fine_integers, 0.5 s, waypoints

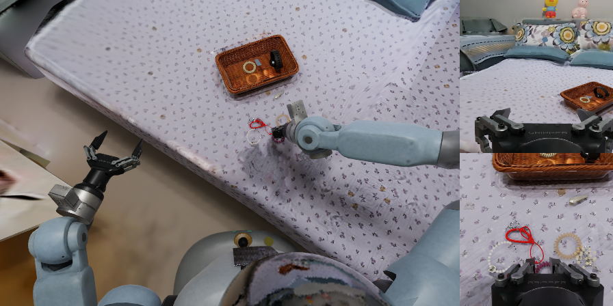R 508 -139 55, 45 14 -88, 30 -95 0, 23. L 419 318 264, 92 -29 -26, -29 -96 3, 104. Camera 123 46 926, 33 -2 -94, -5 -100 0
50828,-13863,5506,-29407,-4560,-7398,2336,41901,31789,26375,23243,-3226,17689,10360

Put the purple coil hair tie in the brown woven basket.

46921,-13892,4300,-29510,-4609,-7129,2370,41901,31789,26375,23243,-3226,17689,10360
